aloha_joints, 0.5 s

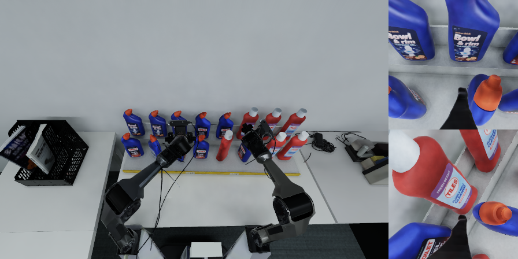R joints 16 92 -80 -40 55 98, 423 -301 264, 60 -38 -71, -78 -47 -41, 65. L joints -42 103 -95 37 58 -56, 416 71 269, 72 7 -69, 6 -100 -5, 65. Camera -71 30 947, 62 -4 -79, -2 -100 3
[-0.726, 1.790, -1.665, 0.654, 1.009, -0.977, 0.65, 0.282, 1.597, -1.388, -0.704, 0.961, 1.709, 0.65]

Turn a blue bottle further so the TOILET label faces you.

[-0.725, 1.796, -1.657, 0.650, 1.010, -0.985, 0.65, 0.281, 1.602, -1.378, -0.702, 0.959, 1.718, 0.65]
